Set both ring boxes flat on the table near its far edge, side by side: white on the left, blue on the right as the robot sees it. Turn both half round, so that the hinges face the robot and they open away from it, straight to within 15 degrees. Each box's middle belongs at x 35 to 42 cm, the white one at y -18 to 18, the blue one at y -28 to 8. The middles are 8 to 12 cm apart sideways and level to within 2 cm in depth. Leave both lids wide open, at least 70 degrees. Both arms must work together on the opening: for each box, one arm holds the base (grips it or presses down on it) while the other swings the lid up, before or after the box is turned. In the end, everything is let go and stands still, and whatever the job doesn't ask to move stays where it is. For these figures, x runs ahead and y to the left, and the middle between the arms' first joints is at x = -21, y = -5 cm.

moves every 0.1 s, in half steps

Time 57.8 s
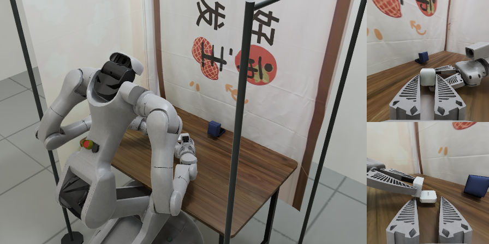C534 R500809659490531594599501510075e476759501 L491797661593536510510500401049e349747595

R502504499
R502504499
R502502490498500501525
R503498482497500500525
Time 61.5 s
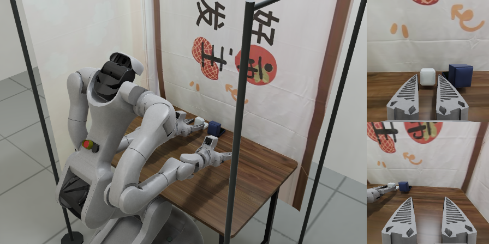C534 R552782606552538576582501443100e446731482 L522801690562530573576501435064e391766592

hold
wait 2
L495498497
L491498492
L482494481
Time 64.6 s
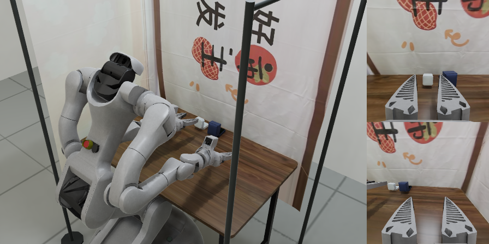C534 R552782606552538576582501443100e446731482 L512785679561530573577500436073e381761582

done
